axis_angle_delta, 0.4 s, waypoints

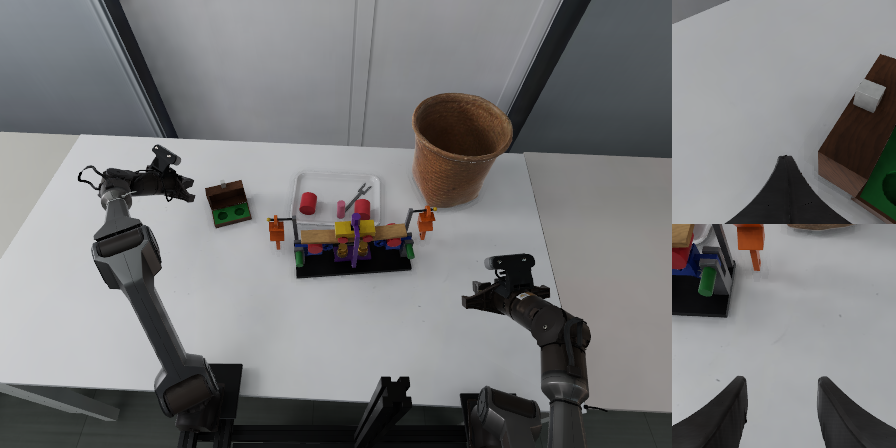R 227 -279 197, 66 14 -74, 20 -98 0, 42. L 536 454 93, 62 -39 -68, -55 -83 -2, 0. Camera -141 24 937, 56 2 -83, 6 -100 2

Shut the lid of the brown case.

right position: 0.0 0.0 0.0; gripper: 4.2
left position: 2.0 -1.6 -2.7; rotation: -0.11 0.99 0.02 0.5
